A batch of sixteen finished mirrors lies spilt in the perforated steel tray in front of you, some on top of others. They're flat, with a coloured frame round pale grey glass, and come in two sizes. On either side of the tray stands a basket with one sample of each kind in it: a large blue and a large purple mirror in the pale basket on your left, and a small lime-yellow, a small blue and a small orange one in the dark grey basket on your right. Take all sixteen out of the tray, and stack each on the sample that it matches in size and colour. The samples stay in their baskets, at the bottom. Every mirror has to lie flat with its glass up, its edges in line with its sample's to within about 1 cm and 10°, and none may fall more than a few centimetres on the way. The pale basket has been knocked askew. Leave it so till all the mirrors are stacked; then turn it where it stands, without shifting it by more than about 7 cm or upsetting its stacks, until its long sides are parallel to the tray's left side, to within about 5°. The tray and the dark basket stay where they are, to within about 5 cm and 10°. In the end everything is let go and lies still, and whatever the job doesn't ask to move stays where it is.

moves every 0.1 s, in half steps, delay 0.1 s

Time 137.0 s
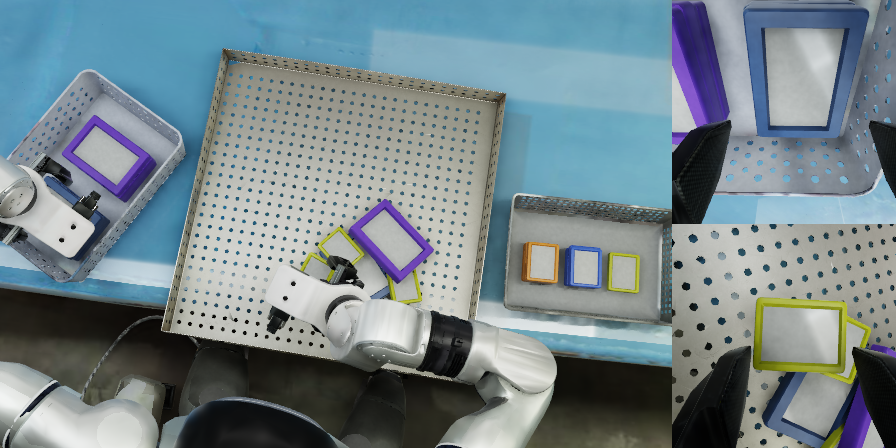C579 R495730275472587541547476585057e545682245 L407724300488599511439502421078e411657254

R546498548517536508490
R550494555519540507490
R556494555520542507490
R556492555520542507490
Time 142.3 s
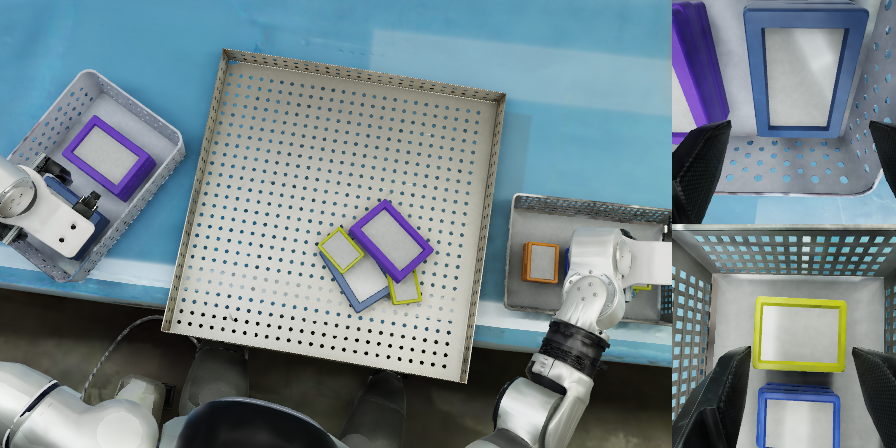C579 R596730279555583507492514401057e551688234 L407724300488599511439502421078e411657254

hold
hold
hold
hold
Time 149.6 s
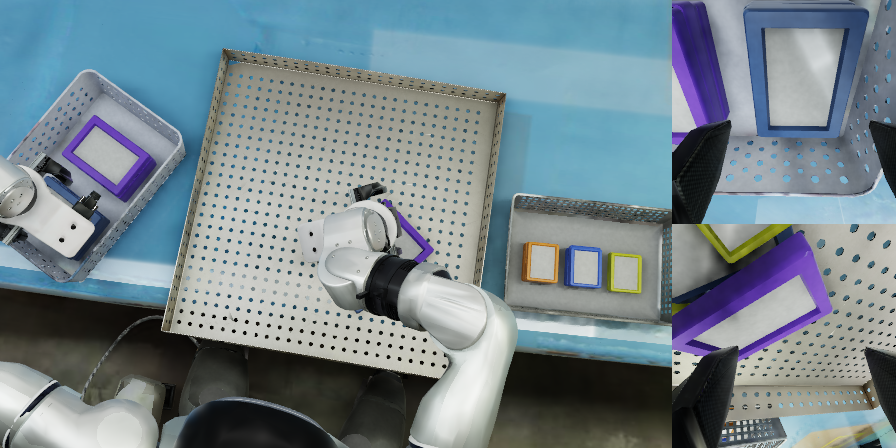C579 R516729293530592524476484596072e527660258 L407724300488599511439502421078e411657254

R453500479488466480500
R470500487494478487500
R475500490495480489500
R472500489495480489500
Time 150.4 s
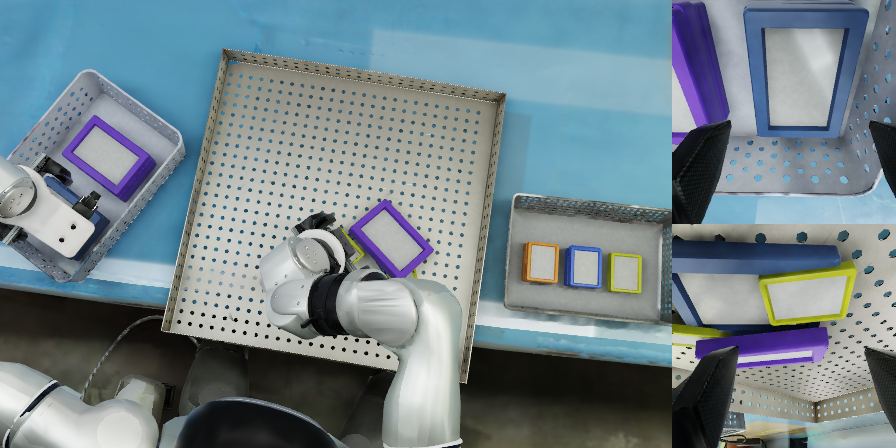C579 R506730287539589525448499585072e515659259 L407724300488599511439502421078e411657254

R482500496499490496500
R482500496498490494500
R482498496500490494500
R483498498501490496500
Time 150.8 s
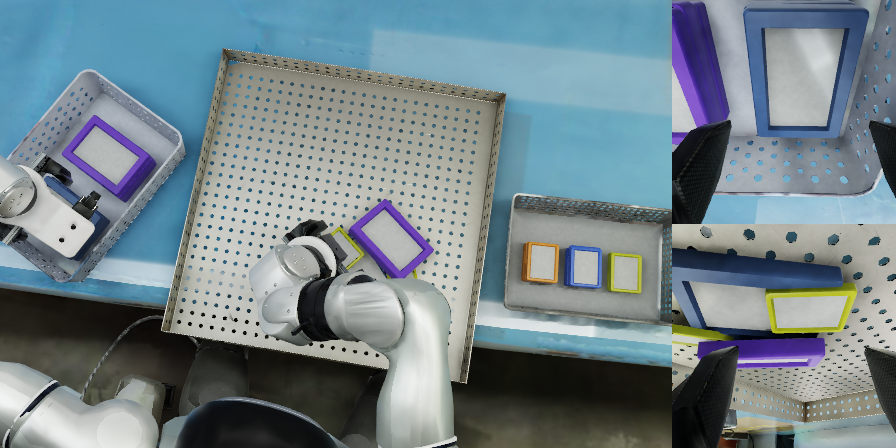C579 R503731285541588526442503581072e513659259 L407724300488599511439502421078e411657254

R490498501
R493498504
R495496505
R495496505
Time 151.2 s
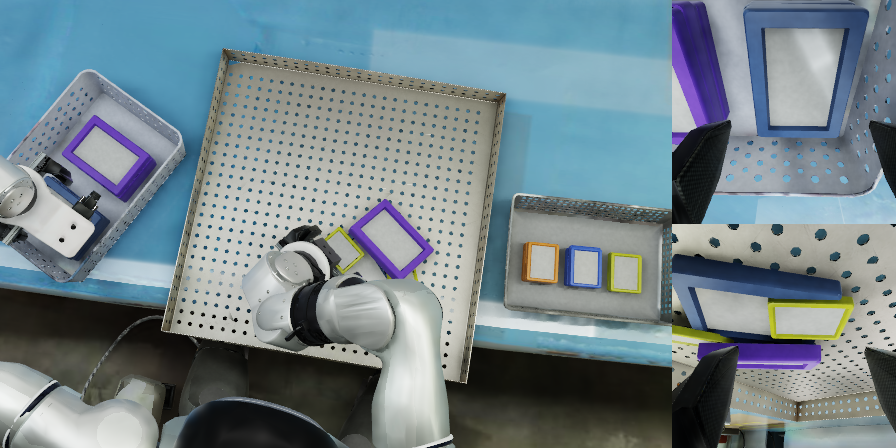C579 R502731284541587527439504579072e511659259 L407724300488599511439502421078e411657254

R496496507
R496496507
R495496505
R497498503
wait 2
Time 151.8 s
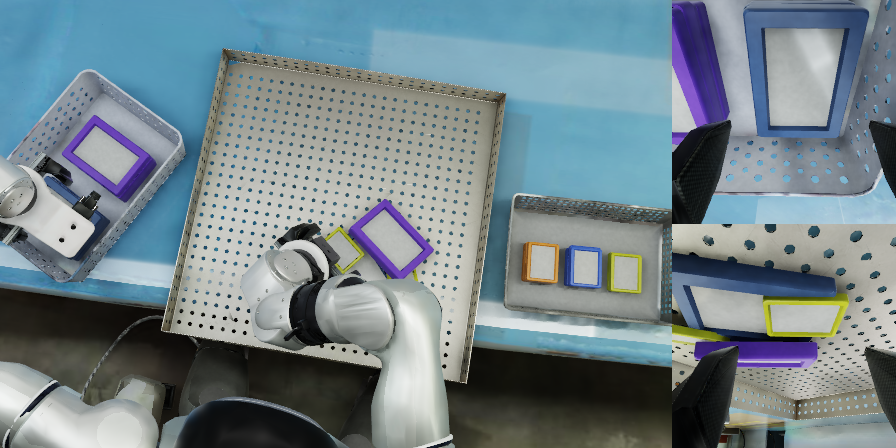C579 R502730285541587527440503580072e511659259 L407724300488599511439502421078e411657254

hold
R501518502
R502534506
R503538505
R503532505
R502522501
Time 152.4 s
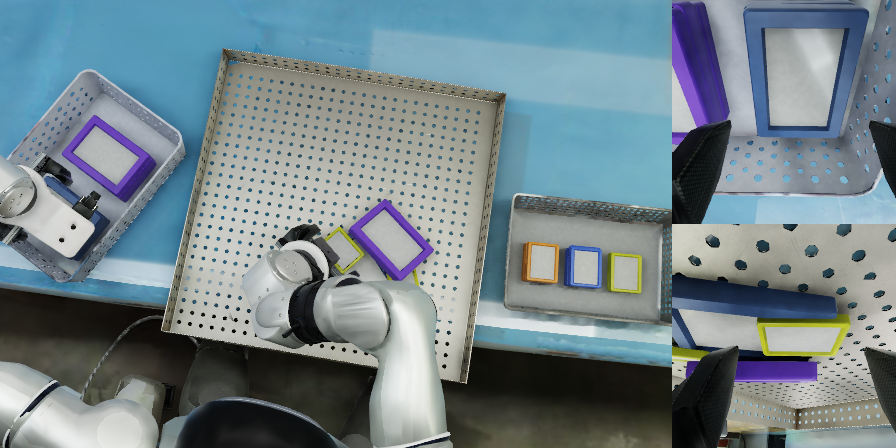C579 R502736285540587527440503580072e510663259 L407724300488599511439502421078e411657254

R502518501
R502510499
R502506499
hold
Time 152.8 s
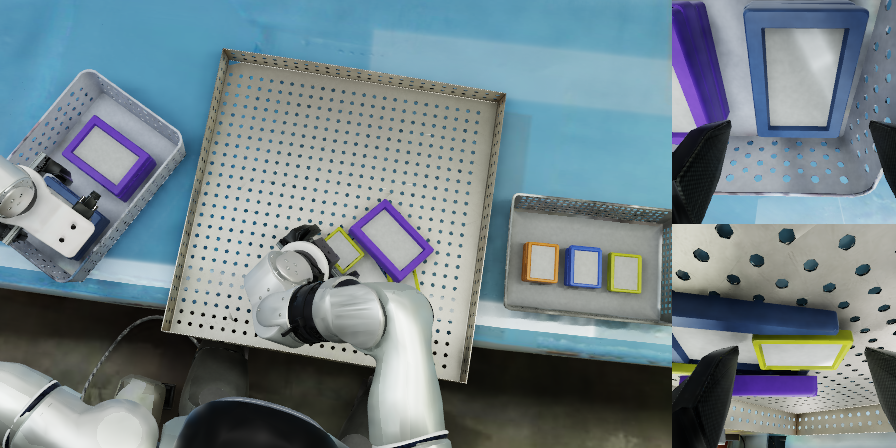C579 R502737286541587527440503580072e510665259 L407724300488599511439502421078e411657254

R501504498
R501504498499500498467
R501504498499500498467
R502502499500500500480
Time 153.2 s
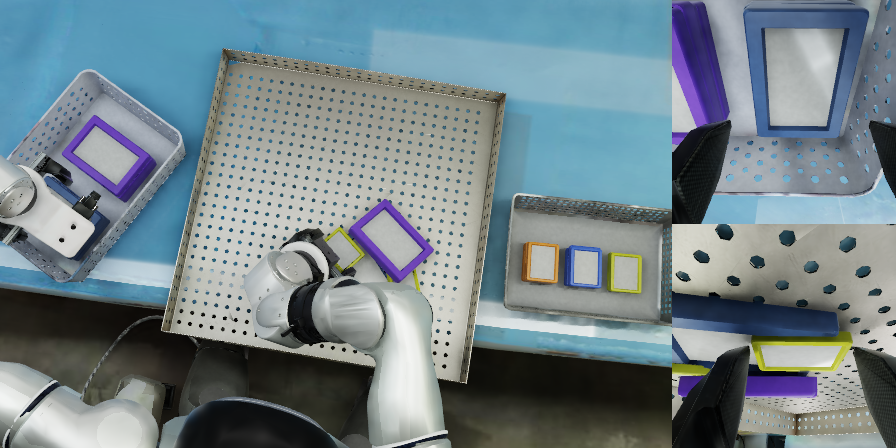C579 R502738286541587528440503580057e510665259 L407724300488599511439502421078e411657254

R501502498498500501482
R501502498498500501482
R501502498498500501482
R499494498
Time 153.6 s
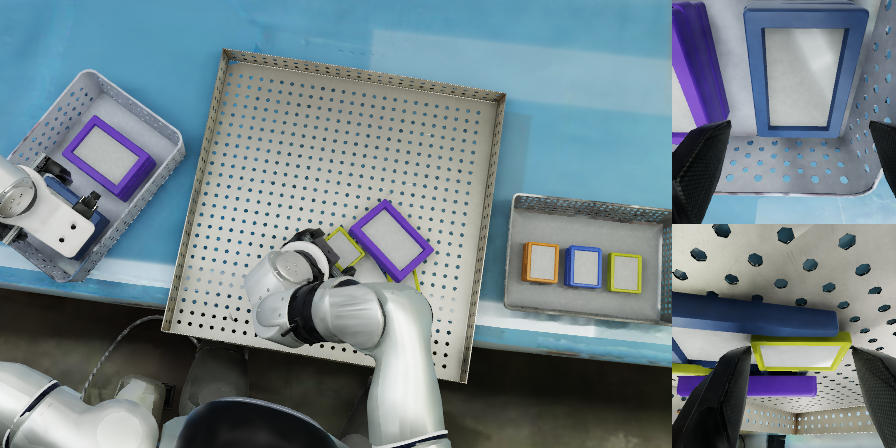C579 R502738286541587528440502580057e510664259 L407724300488599511439502421078e411657254

R499486498
R499472498
R498462501
R498458499
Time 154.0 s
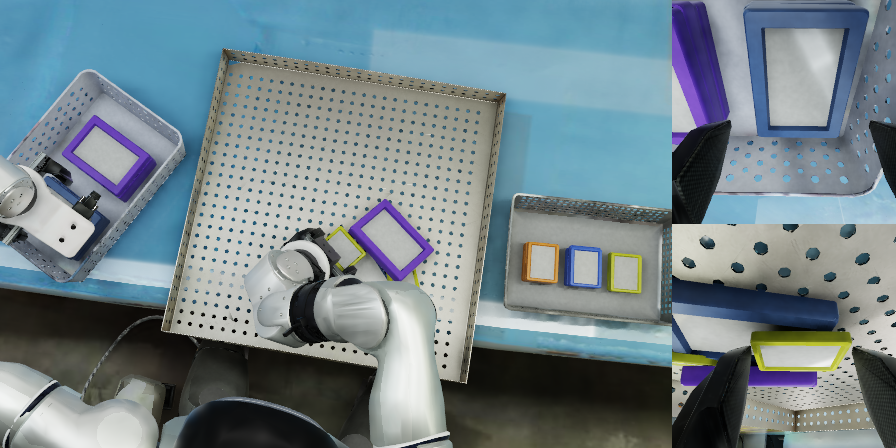C579 R502734286540587528439503579057e511662259 L407724300488599511439502421078e411657254

R498460499
R499474498
R499488498
R500494500
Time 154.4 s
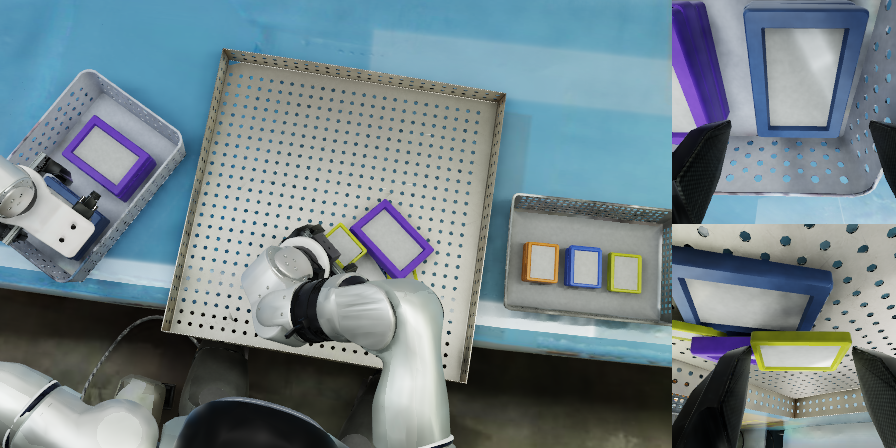C579 R502730285540587527439504579057e511658259 L407724300488599511439502421078e411657254

R501494502
R499494502
R499494502
R499496502
hold
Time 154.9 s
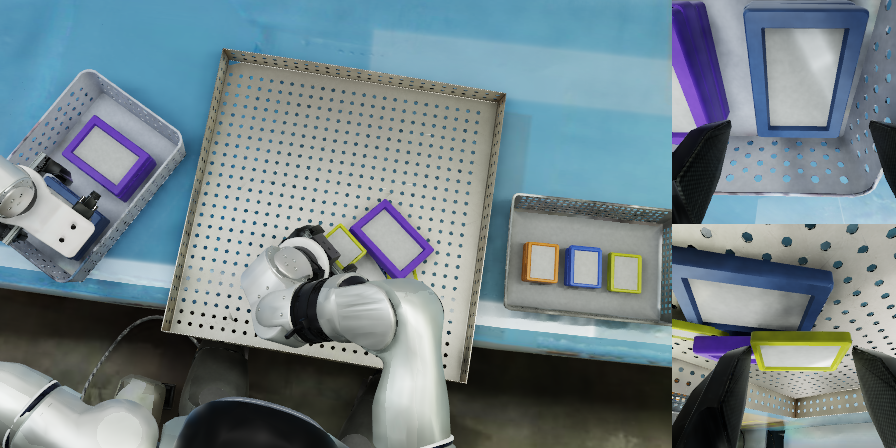C579 R502729285540587527440503580057e512657259 L407724300488599511439502421078e411657254

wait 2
R512494505500512506490
R523490508500524515490
R532488510500534523490
R534490510498536525490
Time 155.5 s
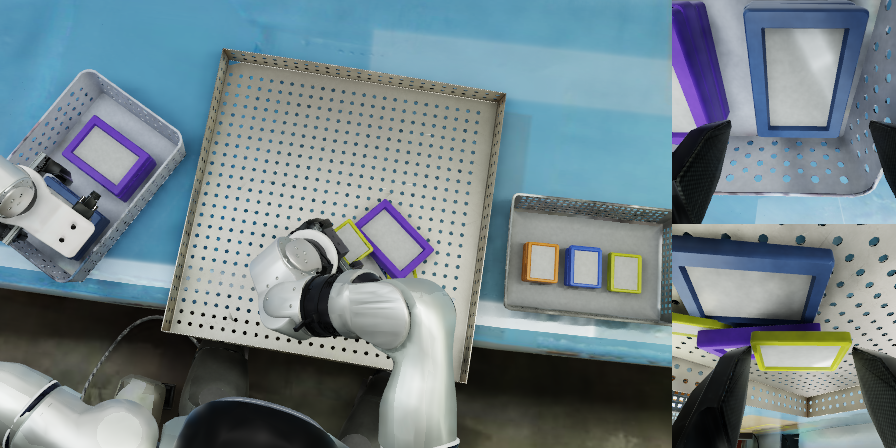C579 R506727287538590522451499587057e517656259 L407724300488599511439502421078e411657254

R539490512497536528490
R541490514495534528490
R550488518495534528490
R557488518495532526490
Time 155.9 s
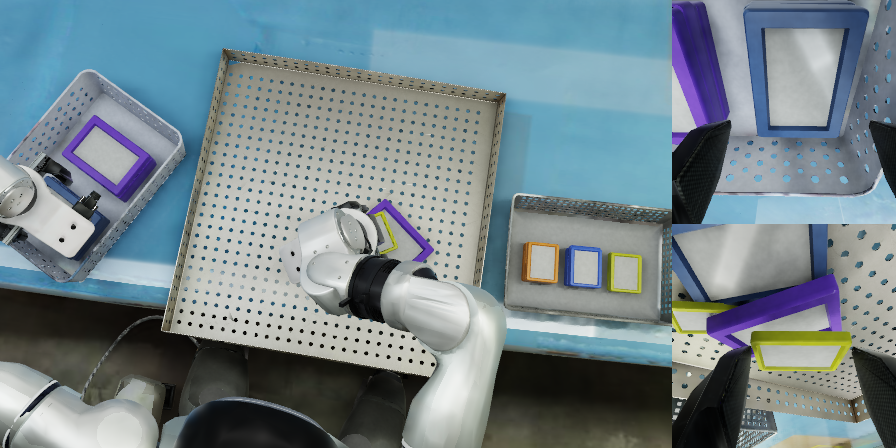C579 R515725289527595513474494596057e528655257 L407724300488599511439502421078e411657254

R562488516496528524490
R564488514495524520490
R565488511496520518490
R567488509497516513490
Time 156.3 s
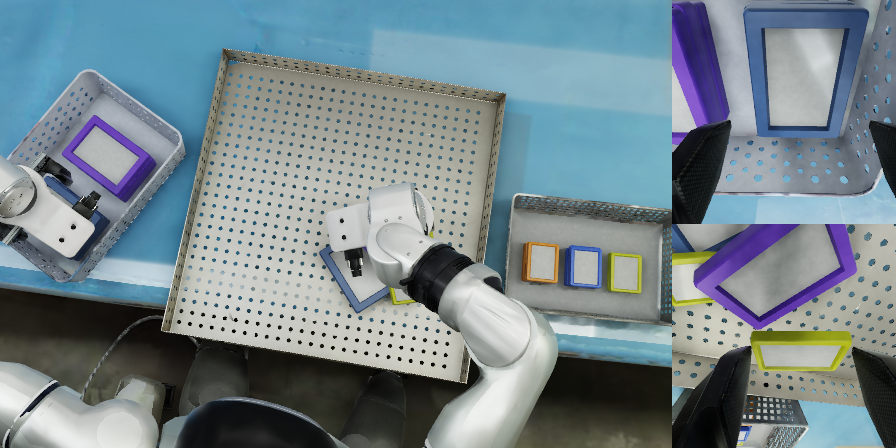C579 R528723292517598507493494600057e538654253 L407724300488599511439502421078e411657254

R572488506498514509490
R574490505498512507490
R577490502499510502490
R579490500500510500490
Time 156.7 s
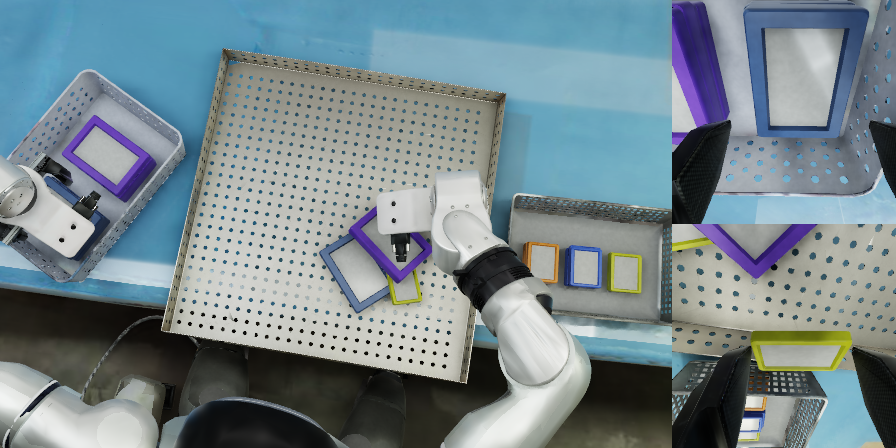C579 R542721292513599504503496600057e545654248 L407724300488599511439502421078e411657254

R579494495501508498490
R579498493501508496490
R578502491500508492490
R580506489499506490490
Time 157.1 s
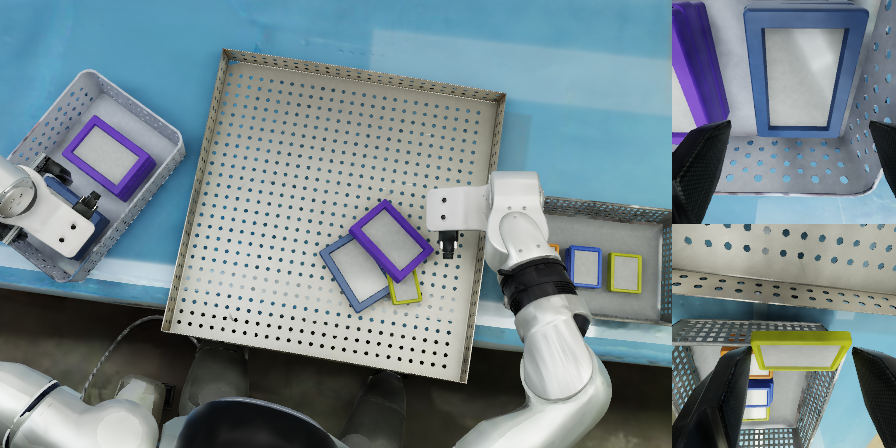C579 R556720291515599503510495599057e549655245 L407724300488599511439502421078e411657254

R581510485499506488490
R580512483501506487490
R580514481500506484490
R582514480502506483490
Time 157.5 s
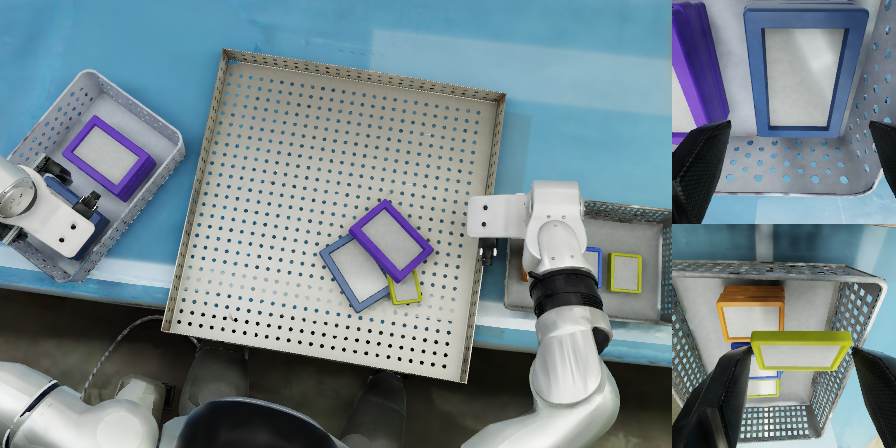C579 R570723288522597502514495599057e551658243 L407724300488599511439502421078e411657254

R581514478501506481490
R582514474501506479490
R580514472500506477490
R581514470498506478490
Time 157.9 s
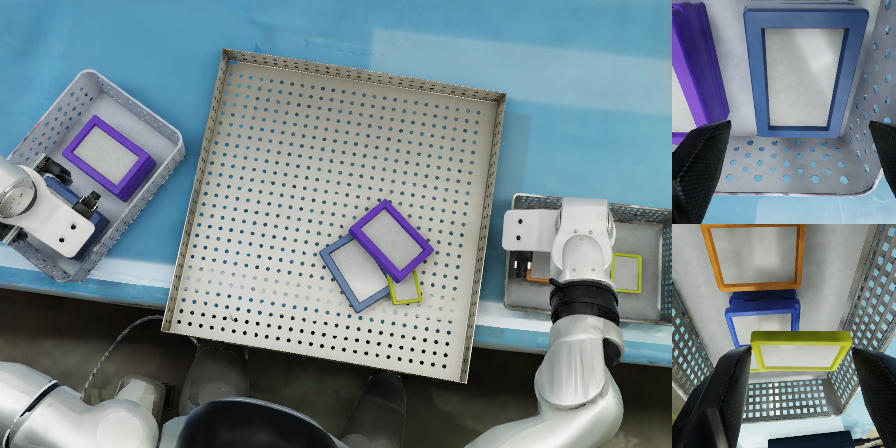C579 R583726283533594500517493598057e553661241 L407724300488599511439502421078e411657254

R579514469498506478490e510530489
R577514469498506476490e510530489
R553520482501502481490
R537522492502502485490
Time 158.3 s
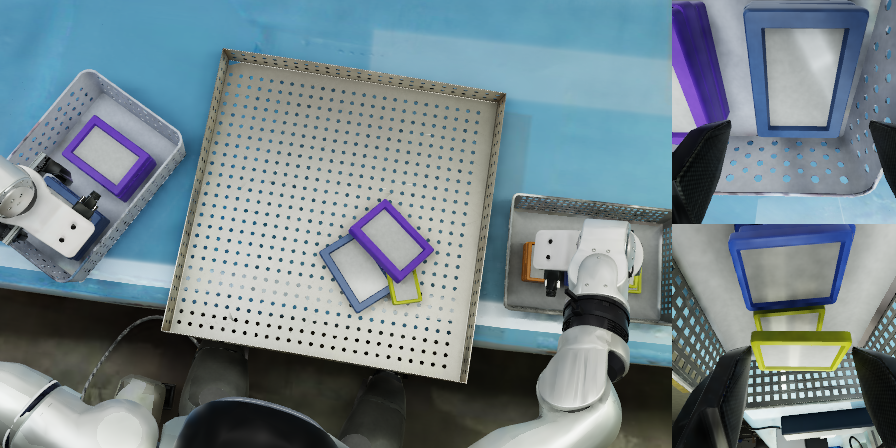C579 R595729278544590497520493598057e554666240 L407724300488599511439502421078e411657254

R520526497502500491490
R512522499
R510516499
R506512500
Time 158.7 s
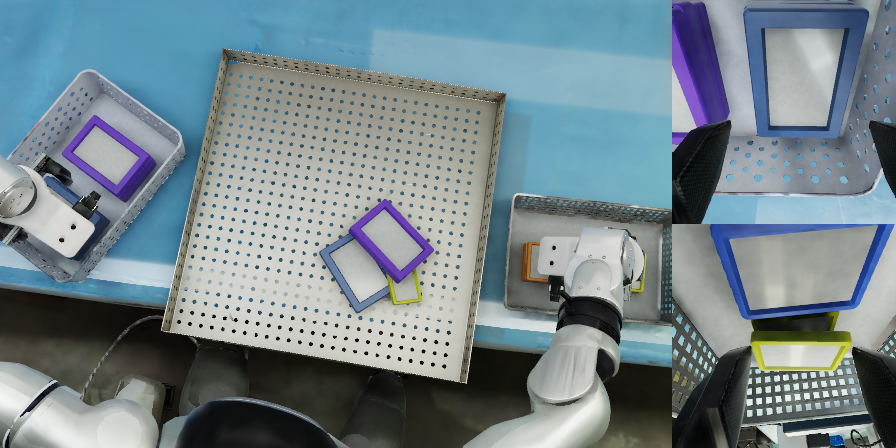C579 R597734278547588498520492598057e553670241 L407724300488599511439502421078e411657254

R506508500
R504508499
R503506497
R503502497
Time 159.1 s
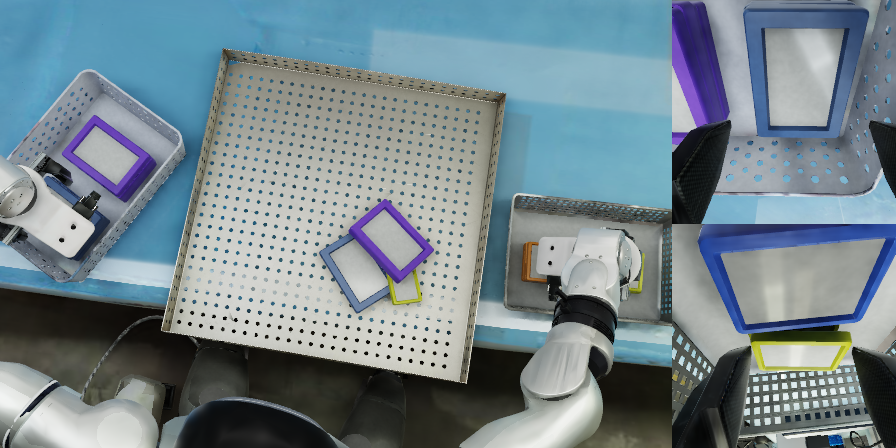C579 R597735278548588498520491598057e552672242 L407724300488599511439502421078e411657254

R503502497
R505502497
R505500497
R503500497
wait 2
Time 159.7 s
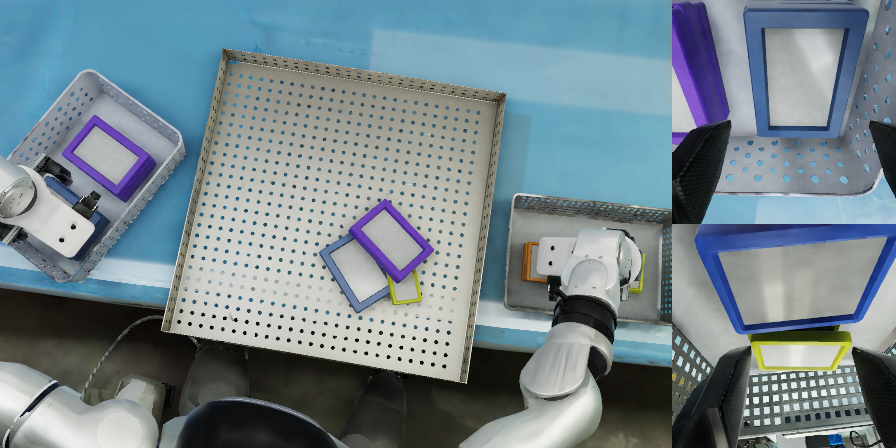C579 R597736278548588498519491598057e552672242 L407724300488599511439502421078e411657254

R501500498498500501514
R501500498500500500511
R502500499500500500508
hold
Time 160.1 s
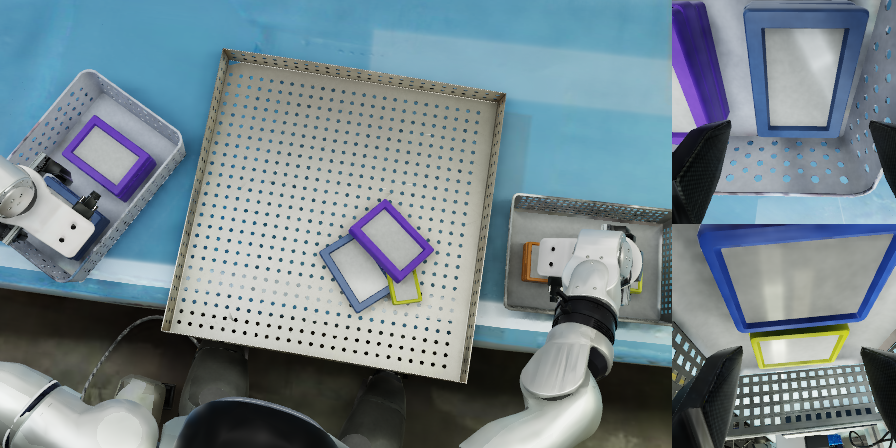C579 R597736277548588498519492598067e552672241 L407724300488599511439502421078e411657254

hold
hold
R500492500
R500482500
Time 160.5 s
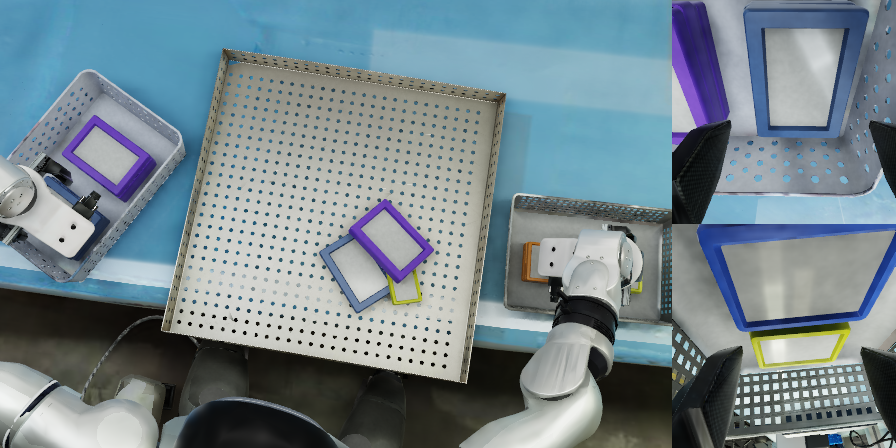C579 R598735278548588498519491598067e553671241 L407724300488599511439502421078e411657254

R498468501
R500456500
R498454499
R498458499
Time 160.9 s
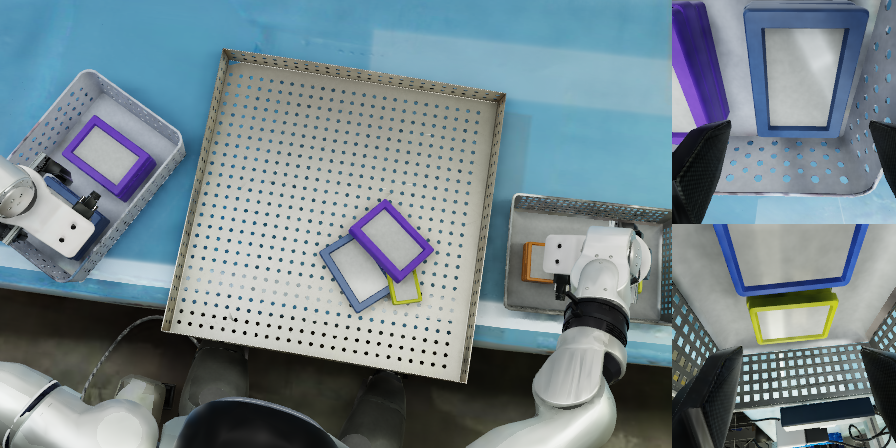C579 R597728278547588499520491598067e554667240 L407724300488599511439502421078e411657254

R498476501
R498490501
R498496501
R499496502
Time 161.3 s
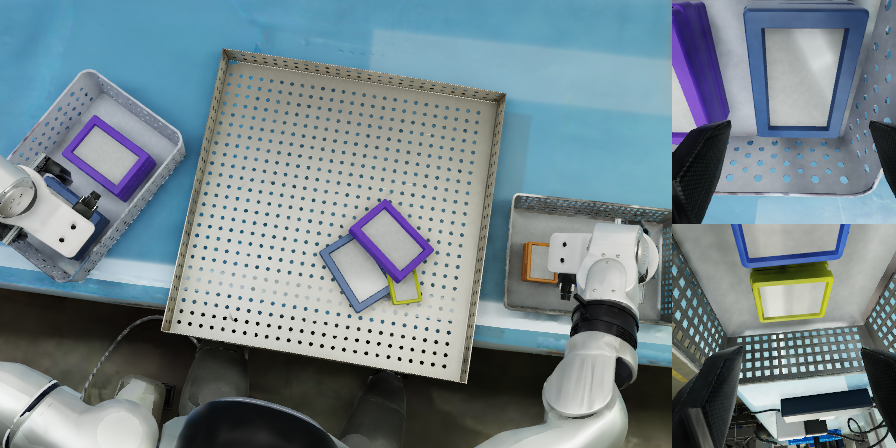C579 R597726277547588498519492598067e555664239 L407724300488599511439502421078e411657254

R501496502
R501496504
R501496504
R501496502
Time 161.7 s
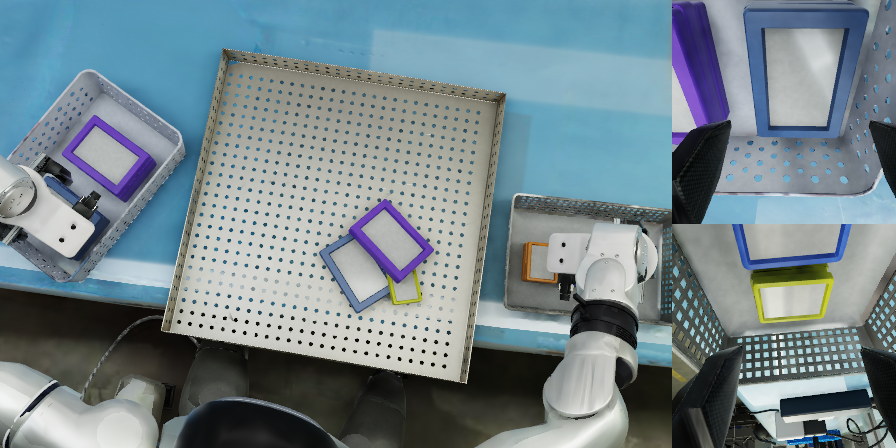C579 R597725277547588498519492598067e555664239 L407724300488599511439502421078e411657254

hold
hold
hold
hold
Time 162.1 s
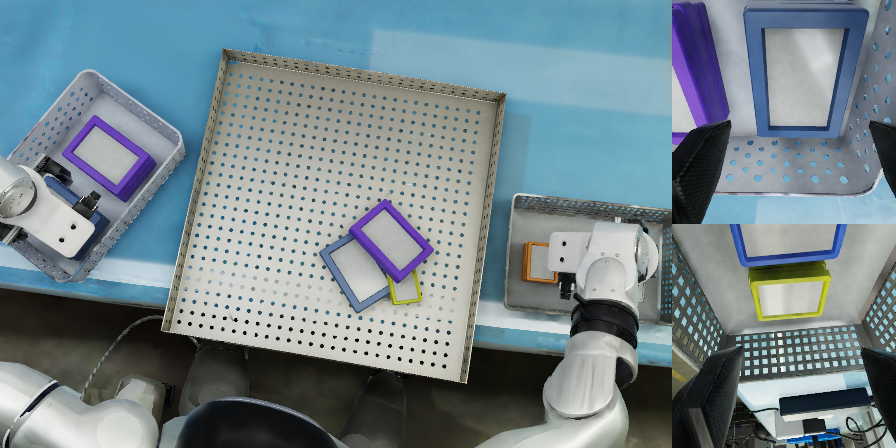C579 R597725278547588499519491598067e555663239 L407724300488599511439502421078e411657254

R476498511503506503500
R452496521508512508500
R431492529512516513500
R421494530512516515500
R418492528512516515500
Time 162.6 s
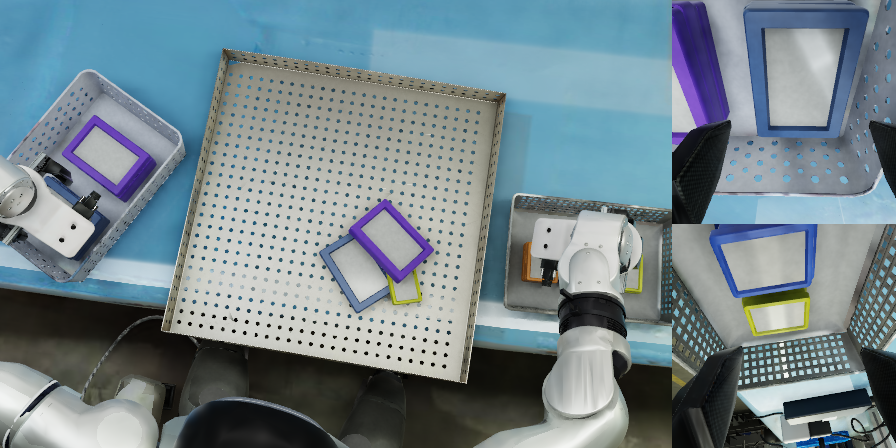C579 R588723282543590500527487595067e554661240 L407724300488599511439502421078e411657254

R416492527512516515500
R416490525513516517500
R416490525515516519500
R415490523515516519500
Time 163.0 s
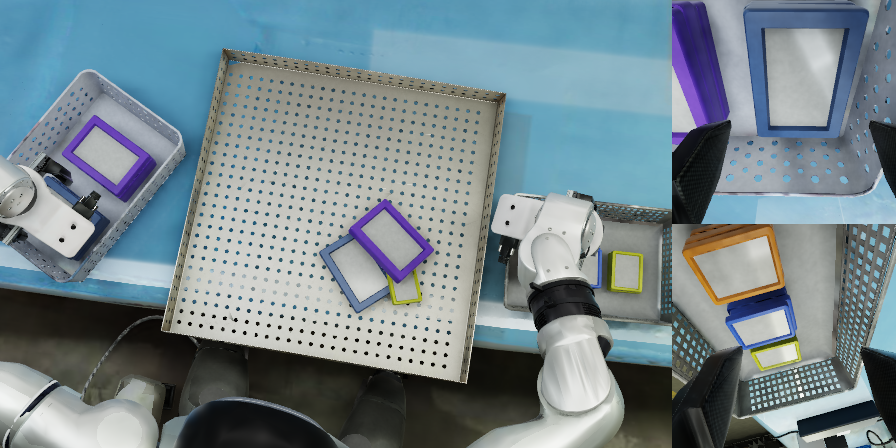C579 R574721286535594503538483591067e552659242 L407724300488599511439502421078e411657254

R413488523515516519500
R411488522518518520495
R412488519519518524495
R413498515520520528495
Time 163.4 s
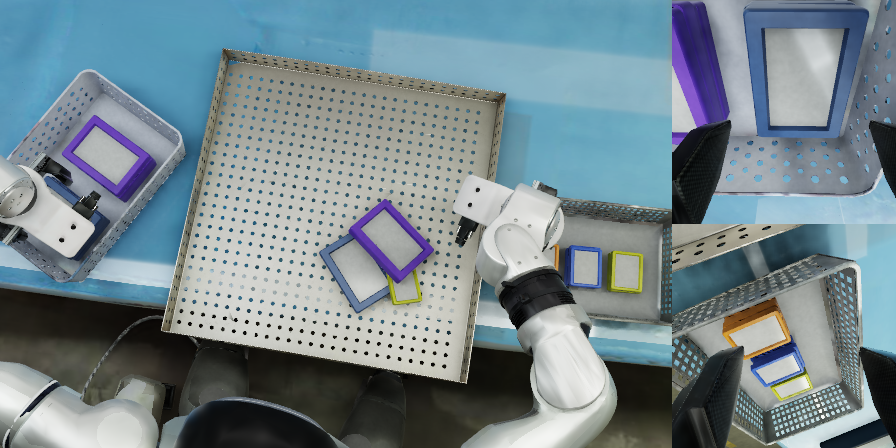C579 R560720289525596509550479584063e551659244 L407724300488599511439502421078e411657254

R414504513523522531500
R422514509521524534500
R429516507522524536500
R439516504522524537500e516552481
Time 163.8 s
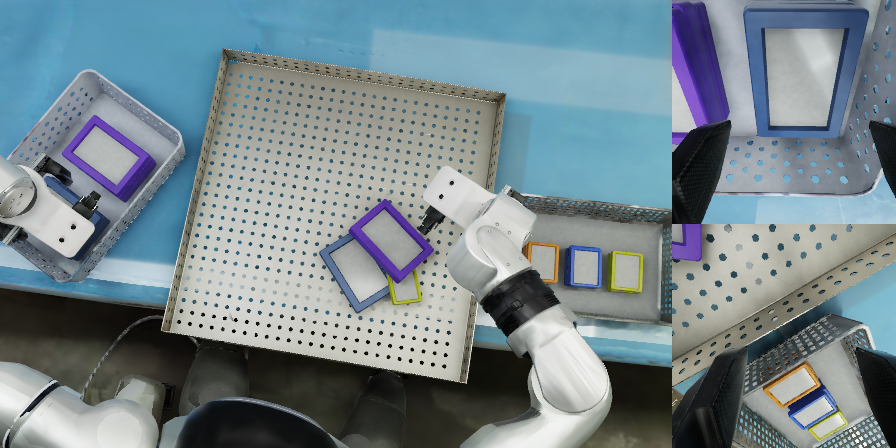C579 R548723290510598518566480572061e552664243 L407724300488599511439502421078e411657254

R443514503523522539500e516556475
R451506503524524537500
R452500505524524537500
R454498498521524538500
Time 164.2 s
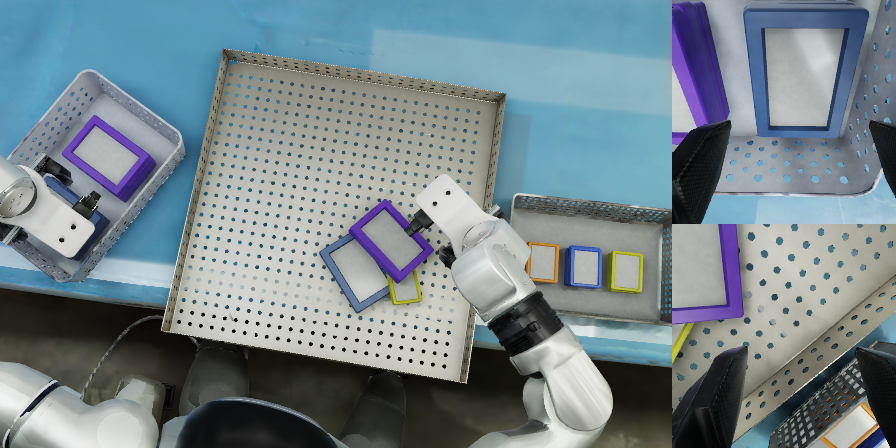C579 R540728288492596528580489559061e554674238 L407724300488599511439502421078e411657254

R455494495521526538500
R456490489519526538500
R455488485517526539500
R458484482515526540500e508532452
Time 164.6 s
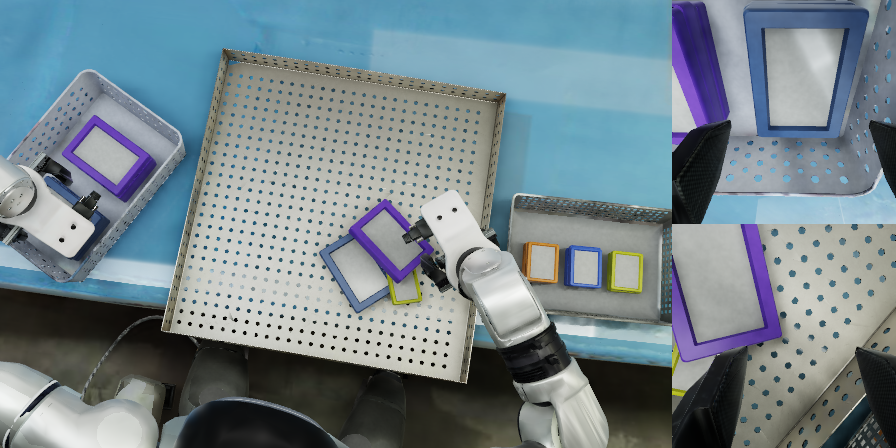C579 R534730285479590538590503543061e556682230 L407724300488599511439502421078e411657254

R459482478514528538500e509526448
R460484475512526536500
R458488476509522533500
R470488481507520525500
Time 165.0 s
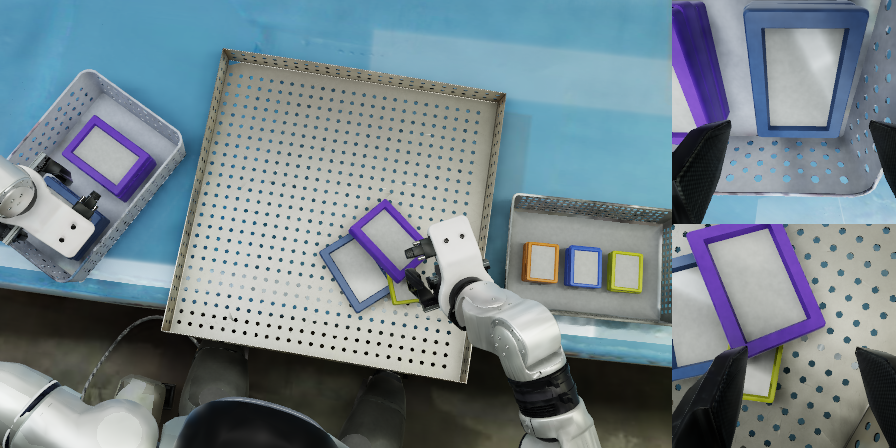C579 R529731279469584545594520527061e556688222 L407724300488599511439502421078e411657254

R477486492507512517500
R480490493504508514500
R483496490503508512500
R482500486501510512500
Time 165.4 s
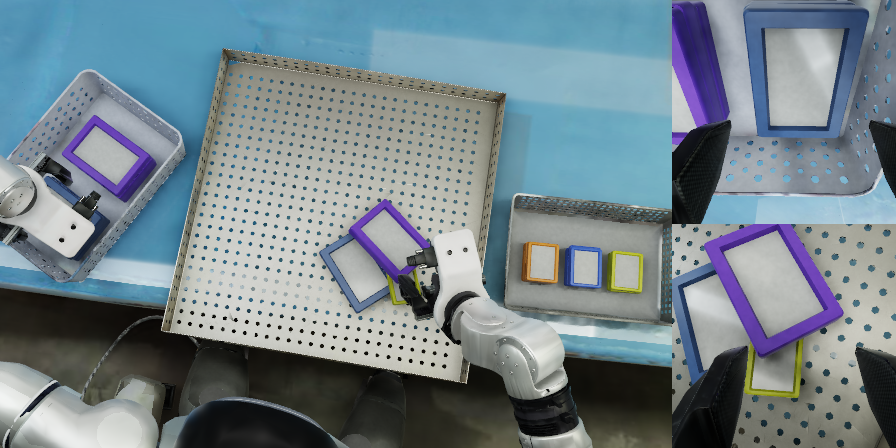C579 R526731277467581548594526520061e556690218 L407724300488599511439502421078e411657254

R482498488501508510500
R483498490501508510500
R484500488501508510500
R485498490503506510500
